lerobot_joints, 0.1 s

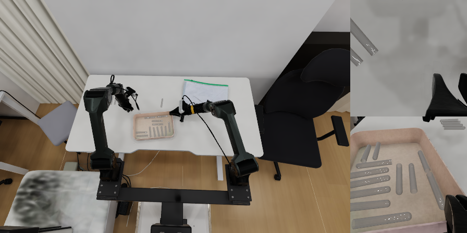R joints 17 162 -97 -85 -65 29, 392 35 54, -2 94 -35, 100 1 -1, 4. L joints 2 132 -81 -2 40 41, 405 325 63, -2 -2 -100, -59 -81 3, 20. Camera -187 -24 1106, 47 3 -88, 4 -100 -1
{"right_j1.pos": 17.3, "right_j2.pos": 162.4, "right_j3.pos": -96.7, "right_j4.pos": -84.6, "right_j5.pos": -65.1, "right_j6.pos": 28.6, "right_grip.pos": 4, "left_j1.pos": 2.2, "left_j2.pos": 132.0, "left_j3.pos": -80.6, "left_j4.pos": -2.1, "left_j5.pos": 39.8, "left_j6.pos": 41.1, "left_grip.pos": 20}

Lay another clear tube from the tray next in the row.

{"right_j1.pos": 17.4, "right_j2.pos": 162.5, "right_j3.pos": -96.2, "right_j4.pos": -84.8, "right_j5.pos": -63.7, "right_j6.pos": 28.7, "right_grip.pos": 3, "left_j1.pos": -0.6, "left_j2.pos": 128.1, "left_j3.pos": -73.0, "left_j4.pos": -2.4, "left_j5.pos": 35.0, "left_j6.pos": 47.6, "left_grip.pos": 19}
